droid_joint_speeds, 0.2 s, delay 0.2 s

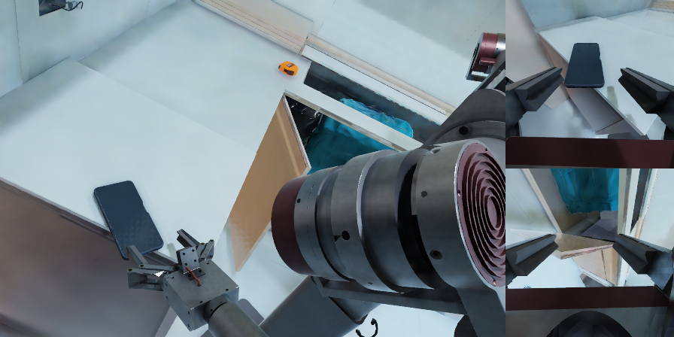R joints 69 -105 -136 -101 -60 129 38, -62 -430 -16, 5 -77 -64, 4 -64 77, 82. L joints 146 109 -82 -114 36 -4 -20, 265 378 43, 85 -23 -47, -26 -97 0, 82. Camera 42 669 621, 28 -69 -66, -70 -62 35

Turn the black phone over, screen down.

[0.00, 0.00, 0.00, 0.00, 0.00, 0.00, 0.00, 0.00, 0.00, -0.01, 0.00, -0.02, 0.00, 0.07, -0.01, 0.00]
